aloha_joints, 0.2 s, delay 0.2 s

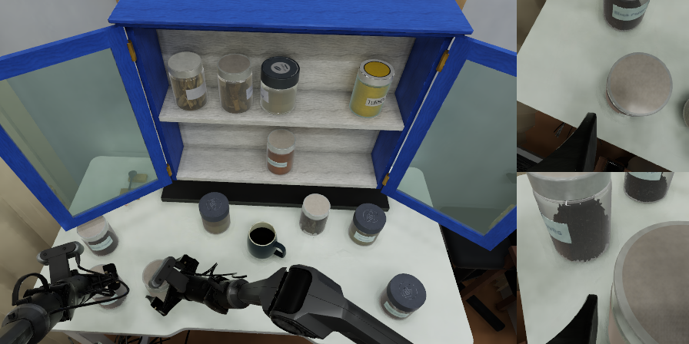R joints 65 156 -97 0 -22 -2, 245 262 71, 33 76 -56, 92 -40 0, 97. L joints 24 63 -7 12 5 -12, 184 387 204, 49 21 -85, 39 -92 0, 99. Camera -90 4 965, 62 2 -79, 4 -100 0
[0.424, 1.096, -0.130, 0.207, 0.087, -0.215, 0.99, 1.138, 2.725, -1.689, 0.005, -0.383, -0.030, 0.97]

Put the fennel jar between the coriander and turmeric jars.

[0.424, 1.096, -0.130, 0.207, 0.087, -0.215, 1.00, 1.135, 2.728, -1.710, -0.017, -0.360, -0.018, 0.92]
